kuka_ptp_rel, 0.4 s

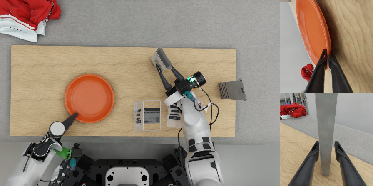R joints -37 -8 18 57 3 23 -31, 371 -90 81, 81 57 -9, 58 -82 1, 25. L joints 4 41 -27 0 67 -3 -14, 206 167 24, 64 -52 -56, -45 34 -83, 4. Camera 287 7 830, 0 -4 -100, 4 -100 4

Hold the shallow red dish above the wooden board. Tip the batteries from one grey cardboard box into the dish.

R: PTP_REL {A1 0.30, A2 0.00, A3 -0.11, A4 -0.81, A5 0.05, A6 -0.08, A7 0.45}
R: GRIP(24.2)
L: PTP_REL {A1 -0.06, A2 -0.06, A3 -0.01, A4 0.08, A5 0.04, A6 0.04, A7 -0.01}
L: GRIP(0.0)
